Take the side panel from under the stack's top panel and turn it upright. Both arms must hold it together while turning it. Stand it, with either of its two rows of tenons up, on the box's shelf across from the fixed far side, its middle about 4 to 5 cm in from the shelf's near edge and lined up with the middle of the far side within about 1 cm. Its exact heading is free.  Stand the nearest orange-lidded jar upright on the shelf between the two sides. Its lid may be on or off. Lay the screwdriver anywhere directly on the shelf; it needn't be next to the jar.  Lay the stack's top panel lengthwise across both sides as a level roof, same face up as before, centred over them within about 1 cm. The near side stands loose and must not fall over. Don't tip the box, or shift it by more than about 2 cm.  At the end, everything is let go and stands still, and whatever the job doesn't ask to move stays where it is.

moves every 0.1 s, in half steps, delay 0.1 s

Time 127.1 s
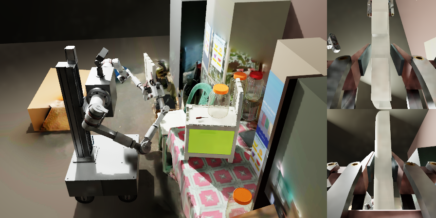C534 R484753755474437573594501534024e467831621 L477782776517415451594499535035e417821883 E493535

hold
hold
L500500500500500500512
L500502500500500500512
L497512506500500500511
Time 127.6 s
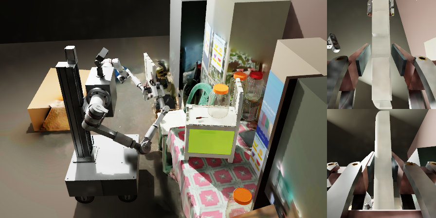C534 R484753755474437573594501534024e467831621 L477782776517415451594499535042e417821883 E493535

L495520513500500500505
R503498490e490512501 L494536519
R508494479500502500490e487514493 L491550527
R518486456502506504490 L491562527496498504500e491510495
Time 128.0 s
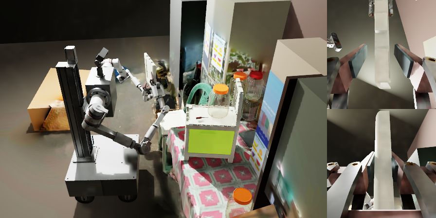C534 R485752754474437573594500534024e467832620 L475788780517414451594499535049e415822883 E493535

R524484439502506504490 L492568525493498509500e489522487
R536480418500508504490 L495576515485496515500
R541476402499510506490 L499582506478492520500
R546472391501512506490 L502588498470488527500
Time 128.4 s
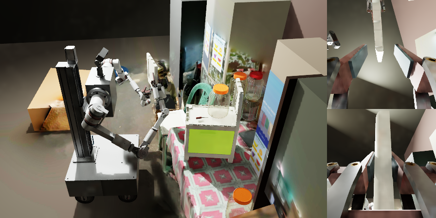C534 R490748740479435573595503530024e464833611 L474802785525412459592508537049e411829878 E493535

R547472387501514506490 L503592494467486531500
R547472387501514506490 L501594492465486534500
R545472387501512506490 L501594492465488534500
R547470387501512506490 L501594492465488532500
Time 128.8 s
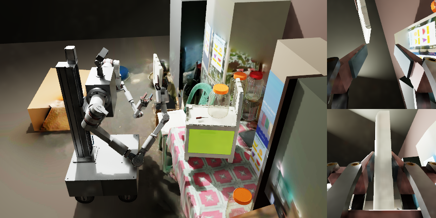C534 R499741717489434574598507521024e461831592 L475821784547413484583538541049e400845861 E493535

R547470387501512506490 L501594492465486532500e426558397
R545470389501512506490 L501592492467486531500e421548395
R545470389499512508490 L501594494467486533500
R547470389499512508490 L501594494465486534500
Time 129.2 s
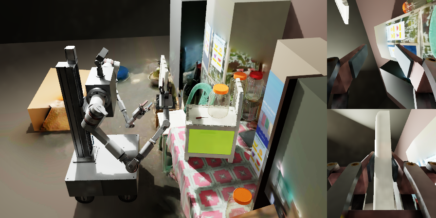C534 R509735694499433574598513513024e455827576 L476841782567427509567566534049e387856841 E493535

R547470387501514506490 L499594492465486532500
R548476395500512504490 L501594490465486532500e444514405
R549482403500510502490 L501592492467486531500e445508409
R554492414498510498490 L503590494471484529500
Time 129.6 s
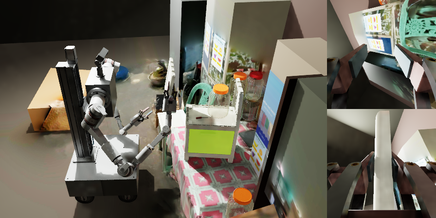C534 R519730671508433574598517505024e450822563 L476860781580450533546586520049e377860822 E493535

R557500422498508496490 L509588493474484527500
R564510433497508494490 L519582492480484524500
R565516441497506492490 L523578494484484524500
R565518445497506490490e531496525 L529576493488482521494
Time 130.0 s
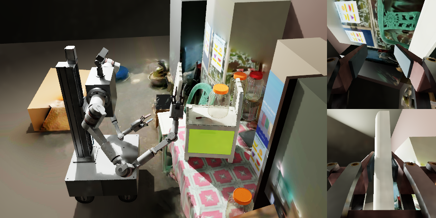C534 R531731655510435575599513499024e450818560 L479879780583473550526596509049e373861806 E493535

R565520447497506488490e535496533 L531574493490482519494
R564520452499504490490 L535572492492482519492
R562520452499504490490 L534572495492482519495e561498442
R552520461497504492490 L531564493492484517495e562496454
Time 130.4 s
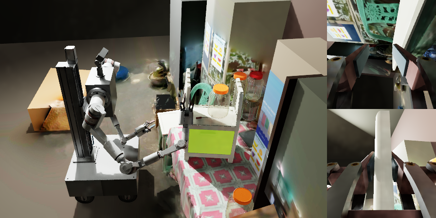C534 R544736644507436576600505495024e457816565 L486895779578490562510599504042e380860791 E493535

R543520468497504494490 L529554491493488515500
R528518479e521500526 L520536494495492511500
R519514488e515506527 L512522499497494506500
R507508493 L506510499e526500499
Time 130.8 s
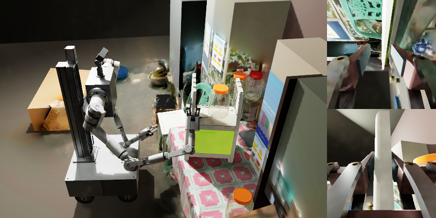C534 R552740638507437577600501492024e462814569 L491905778573499568500600500038e389859783 E493535

R502508498 L504502498e523502510
R502504500 L504498498
hold
hold
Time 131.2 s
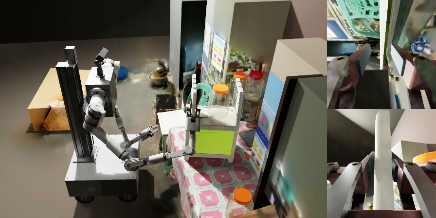C534 R552741637507437577600502493024e462815570 L491906778572501569499600500038e393859784 E493535

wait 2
R500504500
R502506498
R506512497498500498490
R508516497
R508516497e504510518
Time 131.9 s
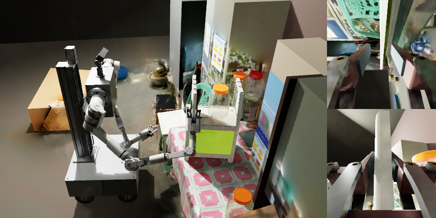C534 R553743637506437578600501493024e463815571 L491906778572501569499600500038e393859784 E493535

R506516499e502514518
R502510498
R500512500
R500508500
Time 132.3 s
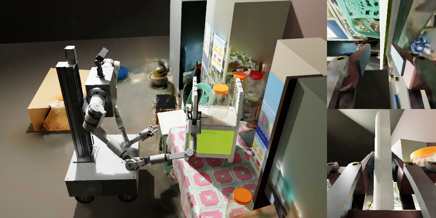C534 R554746637506437578600501493024e464816573 L491906778572501569499600500038e393859784 E493535

R502506500
hold
Re499508508
Re499508508
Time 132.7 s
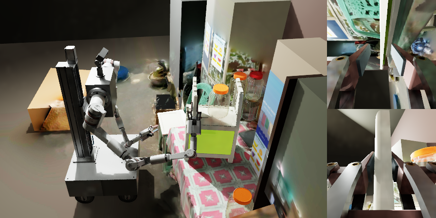C534 R554746637506437578600500493024e464816574 L491906778572501569499600500038e393859784 E493535

hold
hold
hold
hold
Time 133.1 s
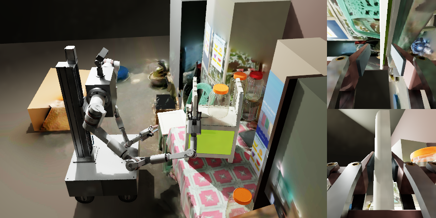C534 R554746637506437578600500492024e464817575 L491906779572501569499600500038e393859784 E493535

R498500500500500500533
R498500500500500500533
R500500500500500500528
R500500500500500500510
hold
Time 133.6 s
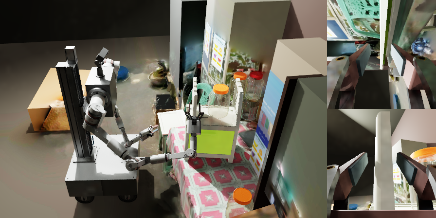C534 R554746637506437577600500493054e464817575 L491906779572501569499600500038e393859784 E493535

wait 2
R499500494 L502502502
R501500488 L505502506
R500500476 L509502511
R499502468 L512502515502500498500
R498502456 L516502519e528504519
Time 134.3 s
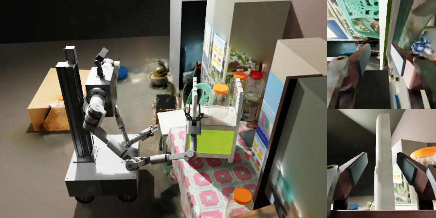C534 R554747635505437577600500494054e464816574 L493906780573500569500600500038e394859785 E493535

R497500448 L520504522e530504523
R488504443 L526500522
R478508442e480508484 L524500522
R465514435e468516477 L520502520
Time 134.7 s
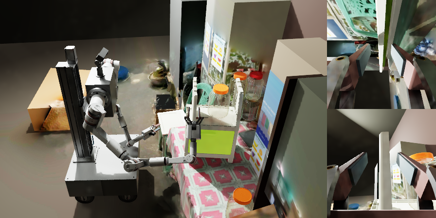C534 R551747624505437577600500494054e462815570 L497907784572499569500600501038e398860789 E493535

R455516430 L520500520
R456518436 L518500516e522500516
R458518446 L514500515e522500516
R470512465 L511498507
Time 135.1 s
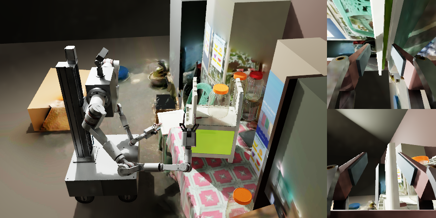C534 R543750610505436577600500493054e455817564 L500908789572500569500600500038e400860792 E493535

R482508476 L507500505
R493504489 L502500502500500498462
R500502496 L500500500500500498462
R500502500 L500500500500500500475
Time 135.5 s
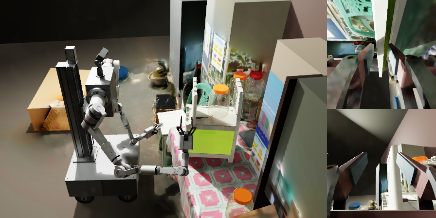C534 R539751606505437577600500493054e451818561 L502907789572499569501600500018e402860793 E493535

L500500500500500500492
L500500500500500500492
L502500500500500500492
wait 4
L500498500
L500494500
L500484500
L500476502
